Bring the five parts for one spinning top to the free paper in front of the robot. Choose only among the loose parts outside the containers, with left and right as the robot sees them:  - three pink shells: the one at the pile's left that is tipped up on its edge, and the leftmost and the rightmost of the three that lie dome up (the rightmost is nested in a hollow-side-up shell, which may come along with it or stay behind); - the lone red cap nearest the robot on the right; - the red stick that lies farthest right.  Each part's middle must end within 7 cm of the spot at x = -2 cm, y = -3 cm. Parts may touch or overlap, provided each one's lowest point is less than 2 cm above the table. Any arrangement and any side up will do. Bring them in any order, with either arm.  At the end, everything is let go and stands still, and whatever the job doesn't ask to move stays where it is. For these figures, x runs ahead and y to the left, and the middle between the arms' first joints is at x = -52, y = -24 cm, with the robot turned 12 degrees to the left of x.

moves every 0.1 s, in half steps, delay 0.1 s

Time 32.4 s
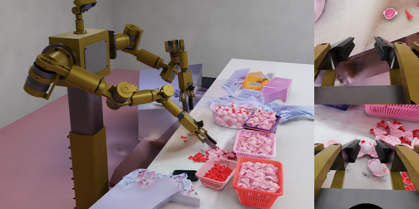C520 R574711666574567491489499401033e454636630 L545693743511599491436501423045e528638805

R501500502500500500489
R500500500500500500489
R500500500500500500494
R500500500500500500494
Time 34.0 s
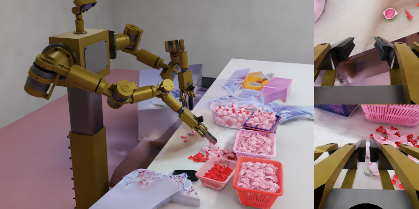C520 R574705667573567491488500401007e455634629 L545693743511599491436501423045e528638805

hold
R500500500500500500504
hold
R500500500500500500504
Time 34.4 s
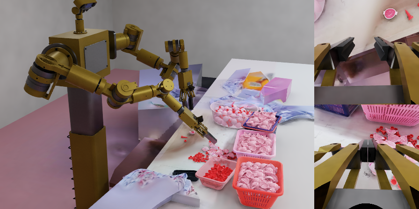C520 R573705667573567491488500401000e455634629 L545693743511599491436501423045e528638805

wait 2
R501500502500500500535
R500500500500500500535
R500500500500500500528
R500500500500500500509
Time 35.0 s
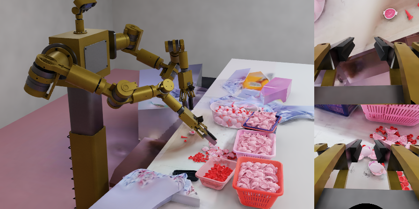C520 R574705667573567491488500401030e455634629 L545693743511599491436501423045e528638805

hold
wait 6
R503506501e499502503
R507520502e497504510
R505524502e496504512
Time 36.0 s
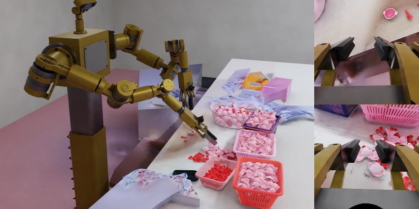C520 R575706667574567491488500401034e455634629 L545693743511599491436501423045e528638805

R500514504e498502505
R499504503
hold
hold
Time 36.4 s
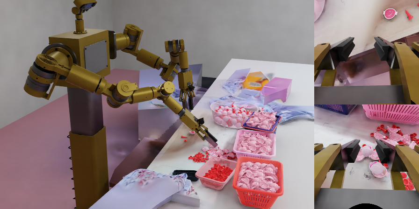C520 R575708667574567491488500401034e454634631 L545693743511599491436501423045e528638805

hold
R500502500
R498506501
R499506503
R501506502
R500506500
R498506501
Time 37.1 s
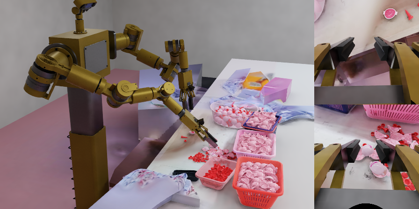C520 R575709667574567491488499401034e454634632 L545693743511599491436501423045e528638805

R498506501
R500506500
R500506500
R500506500
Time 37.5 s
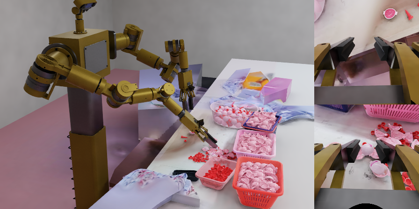C520 R575710667574567491488499401034e454634632 L545693743511599491436501423045e528638805

R500504500
R500506500
R500506500
R498504501
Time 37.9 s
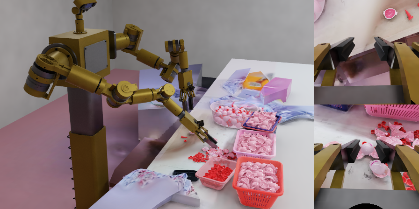C520 R575711667574567491488499401034e454635632 L545693743511599491436501423045e528638805

R500504500
R500504500
hold
hold
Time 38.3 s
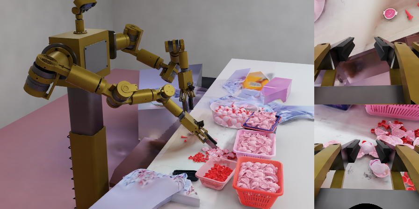C520 R575712667574567491488499401034e454635633 L545693743511599491436501423045e528638805

hold
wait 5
R501502502
R500502500500500500494
R500502500500500500494
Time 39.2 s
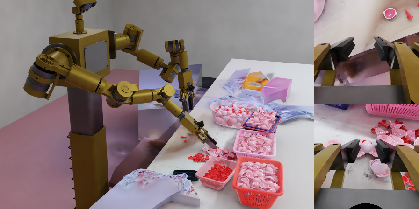C520 R575712667574567491488499401034e454635633 L545693743511599491436501423045e528638805

R501502497500500500489
R500500500500500500489
R500500500500500500489
R501500502500498500494
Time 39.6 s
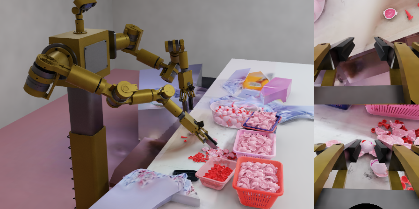C520 R575712667574567491488499401029e454635633 L545693743511599491436501423045e528638805

R500500500500500500494
R499488498500500500494
R501476502499500498504
R503470501
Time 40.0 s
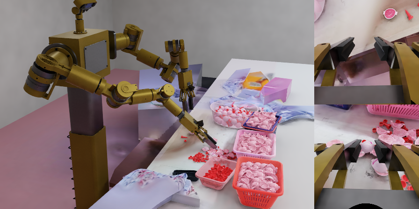C520 R574711668574567491489500401029e454635632 L545693743511599491436501423045e528638805

R502470499
R502468499
R502470499
R502474499
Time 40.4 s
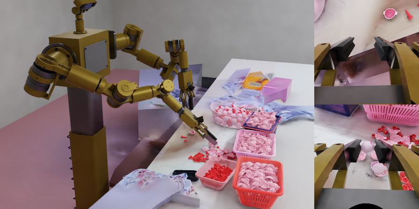C520 R574705668574567491488500401029e454634631 L545693743511599491436501423045e528638805

R502486499
R502494499
hold
hold
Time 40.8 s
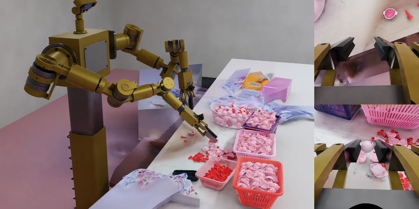C520 R575703668574567491488500401029e455634630 L545693743511599491436501423045e528638805

hold
R481504535500492500500e496510500
R435512613498476501500e485530510
R392520670499466503500e475544520
R400518646501472502500e479536518
R453508569502486499500e489516506
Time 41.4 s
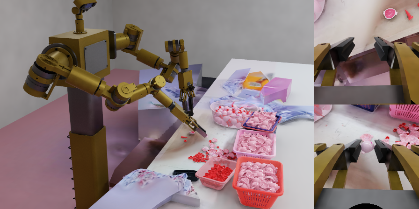C520 R561704691574567503505499400029e452638632 L545693743511599491436501423045e528638805

R487502517
hold
hold
hold
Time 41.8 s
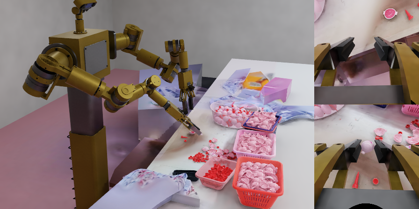C520 R557705696574567506509499400029e451640633 L545693743511599491436501423045e528638805

hold
R500512500
R500522500
R497524499
R498522501
R498520501
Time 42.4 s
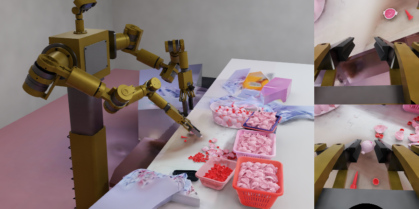C520 R557709696574567506508499400029e450641633 L545693743511599491436501423045e528638805

R498516501
R500514500
R500508500500500500515
R498502501500500500515
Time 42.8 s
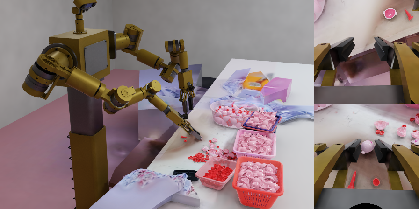C520 R557712696574567506508499400030e450642633 L545693743511599491436501423045e528638805

R498500501500500500512
hold
hold
hold
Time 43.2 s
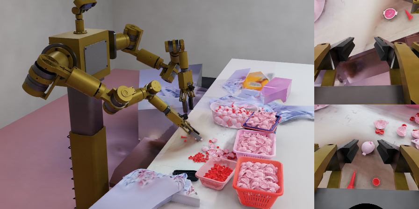C520 R557712696574567506508499400042e450642633 L545693743511599491436501423045e528638805

hold
R500490500
R500476500
R500474500
R502474499500500500494
R502472499500500500494
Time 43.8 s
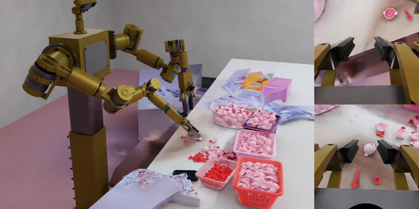C520 R556708697574567506508499400041e450641633 L545693743511599491436501423045e528638805

R503480501500500500493
R502492499
hold
hold
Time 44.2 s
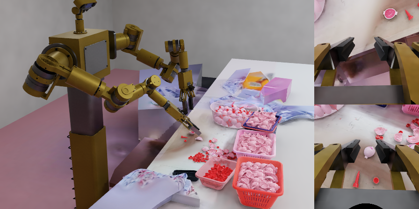C520 R556705697574567506508499400034e451640632 L545693743511599491436501423045e528638805

hold
R508504469499504503500e504496488
R526512392496512512500e516488456
R541508316495520521500e524474421
R545492281500524523500e525464399
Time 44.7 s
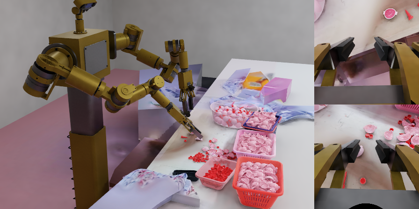C520 R559707683569572501504498400034e453638627 L545693743511599491436501423045e528638805

R538474298503522520500e519462401
R525474359504516511500e510472430
R511486438503506501500e503490467
R503496484
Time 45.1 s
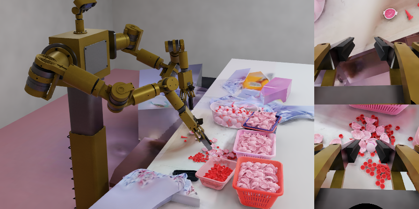C520 R565704649560580494491499400034e456632611 L545693743511599491436501423045e528638805

hold
hold
hold
R506510498e500500506
R516530492e500506511
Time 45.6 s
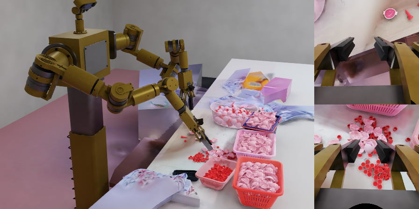C520 R565704648560580494491499400034e456632610 L545693743511599491436501423045e528638805

R515536488e498508511
R504522494e498506505
R500506500
hold
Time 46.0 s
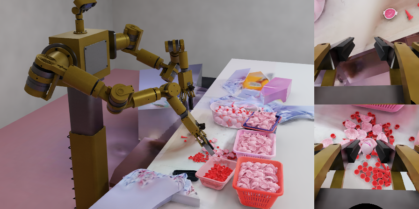C520 R567709646560580494491499400034e456633611 L545693743511599491436501423045e528638805

hold
hold
R500506500
R502514499
R503516501
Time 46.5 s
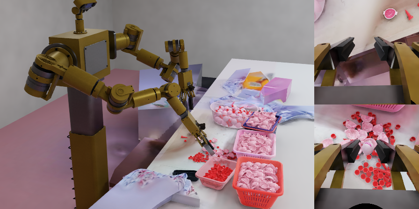C520 R568709646560580495492499400034e456633611 L545693743511599491436501423045e528638805

R503512501
R501510502
R500508500
R500506500
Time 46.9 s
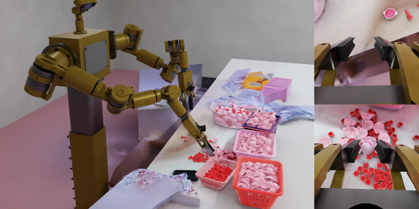C520 R568712647560580494492499400034e456634612 L545693743511599491436501423045e528638805

R502504499
R500502500500502500494
R500502500500502500494
R501500502500500500489
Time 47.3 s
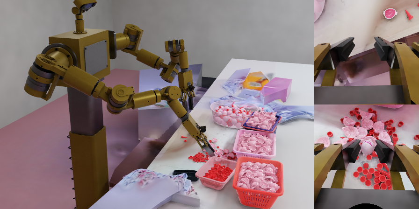C520 R568713646560580494491499400031e456634613 L545693743511599491436501423045e528638805

R500500500500500500489
R500500500500500500489
R500500500500500500494
R500500500500500500494
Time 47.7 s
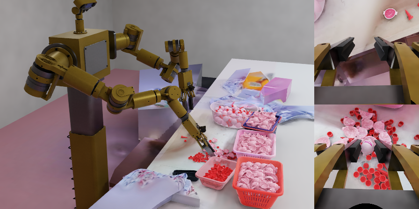C520 R568713646560580494491499400028e456634613 L545693743511599491436501423045e528638805

R500488500500500500494
R500476500500500500504
R503470501
R502470499
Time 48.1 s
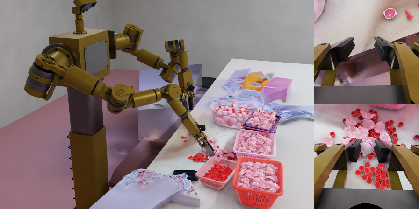C520 R568710647560580494491499400028e456633613 L545693743511599491436501423045e528638805

R502470499
R502468499
R502468499
R502472499
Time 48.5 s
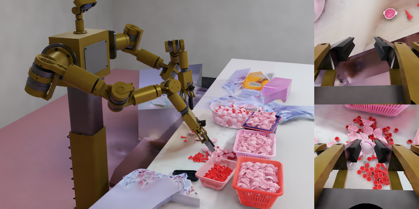C520 R568704647560580494491499400028e457631612 L545693743511599491436501423045e528638805

R502486499
R503494501
hold
hold
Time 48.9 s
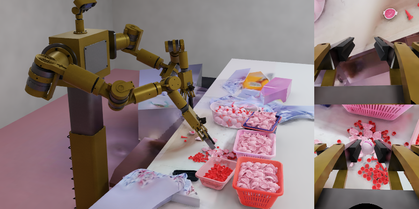C520 R568702647560580494491499400028e457630612 L545693743511599491436501423045e528638805

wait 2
R482506554500488500500e497510510
R431520671498464501500e490528536
R381528755498444501500e483540558
R387520713501452502500e484534549
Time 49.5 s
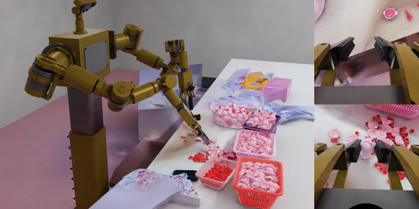C520 R560703668560580503508498400028e456632615 L545693743511599491436501423045e528638805

R441510599503478501500e491518522
R487502522
hold
hold
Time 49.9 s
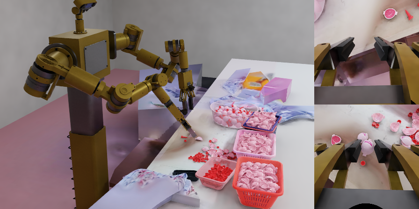C520 R548705689558580514524500403028e454636621 L545693743511599491436501423045e528638805

hold
R498512501
R500522500
R498524501
R498522501
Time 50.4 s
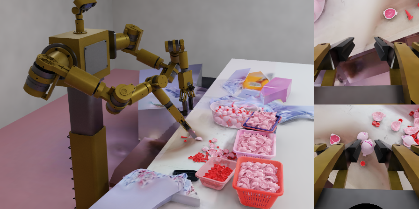C520 R549707689559580514524500403028e454637620 L545693743511599491436501423045e528638805

R498520501
R500516500
R500514500
R498508501500500500516
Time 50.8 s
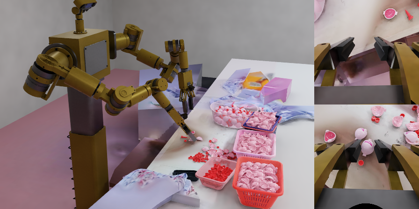C520 R549711688559580514523500403028e453639621 L545693743511599491436501423045e528638805

R498504501500500500516
R500500500500500500512
hold
hold
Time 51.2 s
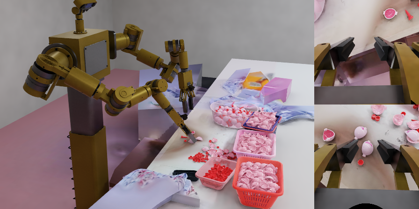C520 R549712688558580514524499403042e453639621 L545693743511599491436501423045e528638805

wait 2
R500488500
R500476500
R502472499
R502470499
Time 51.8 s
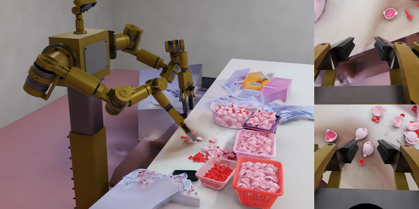C520 R548710689558580514524499403042e454638621 L545693743511599491436501423045e528638805

R502474499
R503484501
R502494499
hold
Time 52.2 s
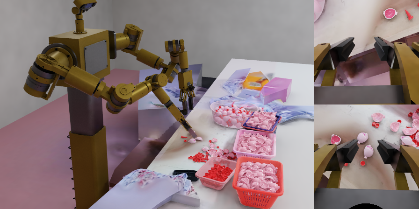C520 R548706689558580514524499403042e455636620 L545693743511599491436501423045e528638805

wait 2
R493500494499502503500e503496501
R474496476498508511500e505488496
R452490456499512522500e510480486
R434480441500516528500e511472479
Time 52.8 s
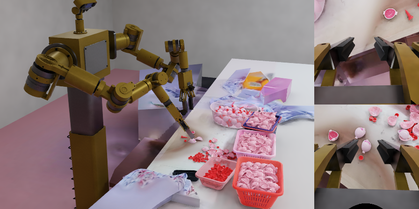C520 R543706685553584511520500402042e455635620 L545693743511599491436501423045e528638805

R421472431497516531500e513468476
R414464434494514530500e513464476
R416460439495512527500e511466477
R433464452495508521500e508474480
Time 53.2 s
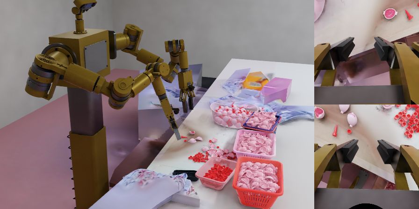C520 R525700672533594503509501400042e458629615 L545693743511599491436501423045e528638805

R460476468496506512500e504484488
R487488488e502494493
R499496496
hold
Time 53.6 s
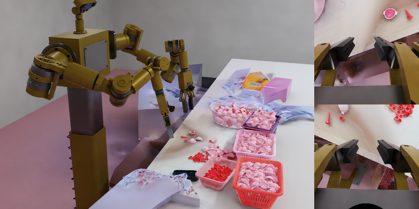C520 R517696667525597500505499400042e459626613 L545693743511599491436501423045e528638805

hold
hold
hold
hold
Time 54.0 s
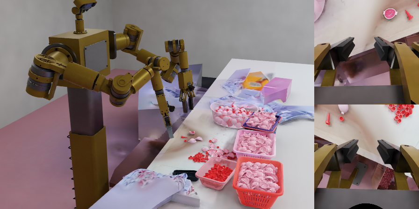C520 R517696667525597500505499400042e459625613 L545693743511599491436501423045e528638805

hold
hold
hold
hold
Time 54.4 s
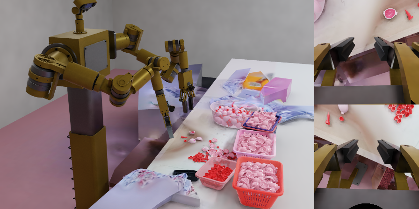C520 R517696666525597500505499400042e459625613 L545693743511599491436501423045e528638805

hold
hold
hold
hold
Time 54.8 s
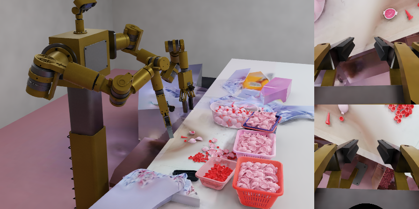C520 R517696667525597500505499400042e459625613 L545693743511599491436501423045e528638805

done
